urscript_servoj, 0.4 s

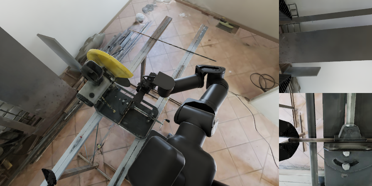R joints 25 -67 -3 -142 33 45 73, 333 -343 74, 27 0 -96, 96 1 27, 8. L joints 4 22 33 -146 29 66 -24, 482 323 292, 93 -28 -24, -29 -96 -1, 105. Camera 134 -17 1025, 19 -31 -93, -85 -53 0
servoj([0.4316, -1.1694, -0.0451, -2.4801, 0.5820, 0.7864, 1.2703]) # right
rq_move(235) # right
servoj([0.0667, 0.3774, 0.5728, -2.5427, 0.5136, 1.1462, -0.4163]) # left
rq_move(0) # left

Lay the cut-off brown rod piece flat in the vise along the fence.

servoj([0.2874, -1.1734, 0.1337, -2.5182, 0.6439, 0.8739, 1.3066]) # right
rq_move(255) # right
